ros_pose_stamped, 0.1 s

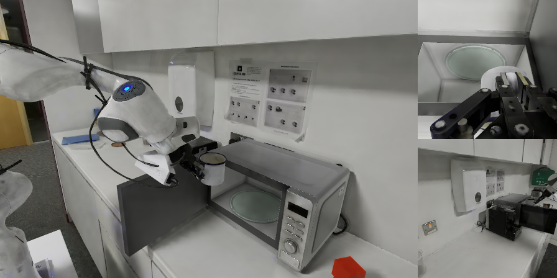R 492 -298 254, 60 6 -79, -8 100 1, 14. Camera 97 -785 576, 63 71 -31, 75 -66 2
pose: {position: {x: 0.4916, y: -0.2984, z: 0.2543}, orientation: {x: -0.036, y: 0.947, z: 0.020, w: 0.320}}
gripper: {position: 0.0137}

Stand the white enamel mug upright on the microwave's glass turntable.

pose: {position: {x: 0.5033, y: -0.3262, z: 0.2172}, orientation: {x: -0.039, y: 0.946, z: 0.014, w: 0.322}}
gripper: {position: 0.0000}
